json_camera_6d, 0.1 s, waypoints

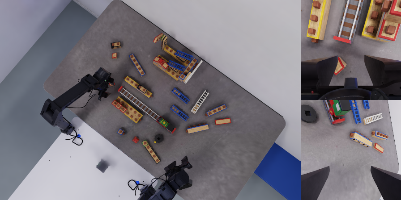R 163 324 1311, 34 -45 82, 69 -48 -55, 76. L -237 -67 1472, 34 15 93, -38 92 -1, 48. Camera 1526, -1 -13 -99
{"right": {"position": [0.163, 0.324, 1.311], "rotation": [-0.639, -0.755, -0.147, 0.689, -0.476, -0.547], "gripper": 0.076}, "left": {"position": [-0.237, -0.067, 1.472], "rotation": [0.860, 0.353, -0.368, -0.382, 0.924, -0.006], "gripper": 0.048}}

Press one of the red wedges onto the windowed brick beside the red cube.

{"right": {"position": [0.163, 0.324, 1.311], "rotation": [-0.643, -0.751, -0.149, 0.690, -0.484, -0.538], "gripper": 0.076}, "left": {"position": [-0.247, -0.086, 1.480], "rotation": [0.907, 0.036, -0.419, -0.055, 0.998, -0.034], "gripper": 0.049}}
